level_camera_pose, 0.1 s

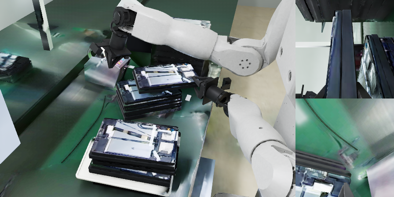R -135 588 959, -30 95 1, -59 -19 78, 0. L 194 647 946, -58 2 81, 1 100 -2, 27. Camera 788, 1 62 79, 100 -1 0
R466647490470595501441481578000 L548662486442502581501600498027

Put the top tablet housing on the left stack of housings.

L548662486442502581501600498000
